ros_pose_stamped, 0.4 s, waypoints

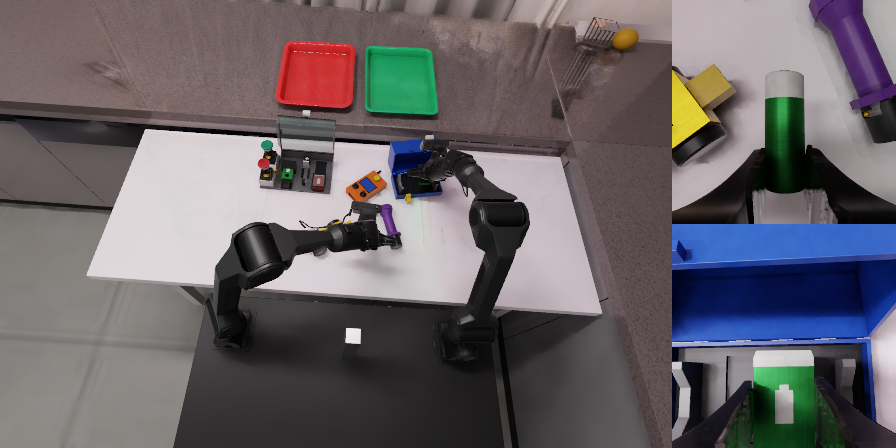R 496 -230 62, 47 17 -87, 18 -98 -9, 34. L 247 -44 86, 41 -8 -91, -11 -99 4, 22. Camera -179 37 995, 46 0 -89, 5 -100 2
right_pose: {position: {x: 0.4959, y: -0.2299, z: 0.0625}, orientation: {x: -0.964, y: -0.074, z: -0.247, w: 0.067}}
right_gripper: {position: 0.0339}
left_pose: {position: {x: 0.2475, y: -0.0438, z: 0.0859}, orientation: {x: 0.975, y: -0.051, z: 0.213, w: 0.032}}
left_gripper: {position: 0.0215}

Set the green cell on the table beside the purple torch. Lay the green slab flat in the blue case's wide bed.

right_pose: {position: {x: 0.4913, y: -0.2303, z: 0.0525}, orientation: {x: -0.966, y: -0.078, z: -0.239, w: 0.063}}
right_gripper: {position: 0.0000}
left_pose: {position: {x: 0.2282, y: -0.0569, z: 0.0419}, orientation: {x: 0.976, y: -0.056, z: 0.211, w: 0.008}}
left_gripper: {position: 0.0000}
